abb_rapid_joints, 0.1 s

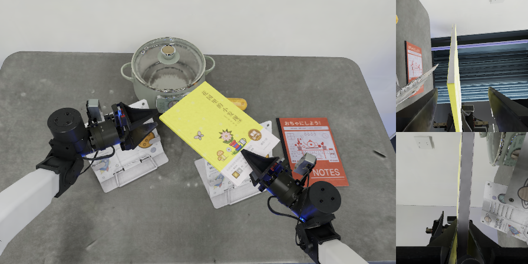R joints 13 64 20 50 -34 93, 309 -135 244, 69 72 6, 3 5 -100, 6. L joints -13 87 50 33 50 -80, 379 77 272, 45 -89 -5, -5 -8 100, 54. Camera -8 5 847, 53 -5 -85, 0 -100 5
T_ROB_R: MoveAbsJ [12.9,64.2,20.2,49.5,-33.8,92.6], vmax, fine, tool0;
T_ROB_R: g_MoveTo 6.3;
T_ROB_L: MoveAbsJ [-13.3,86.7,50.1,32.8,50.1,-80.4], vmax, fine, tool0;
T_ROB_L: g_MoveTo 54.0;

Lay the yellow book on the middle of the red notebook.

T_ROB_R: MoveAbsJ [10.8,59.9,21.0,43.1,-30.7,92.8], vmax, fine, tool0;
T_ROB_R: g_MoveTo 0.0;
T_ROB_L: MoveAbsJ [-9.0,85.1,53.4,17.7,56.1,-67.3], vmax, fine, tool0;
T_ROB_L: g_MoveTo 55.0;
